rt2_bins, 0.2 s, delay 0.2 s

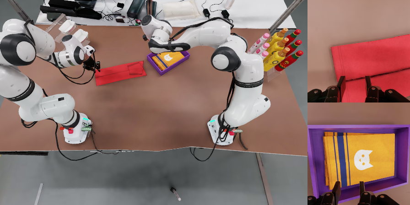R 538 -85 171, 21 -29 -93, 53 -77 36, 34. L 420 439 68, 1 -16 -99, 12 -98 16, 32. Camera -245 -20 1088, 36 -1 -93, 1 -100 1

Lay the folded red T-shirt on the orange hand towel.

0 130 126 132 133 131 128 155 127 130 122 128 130 131 161
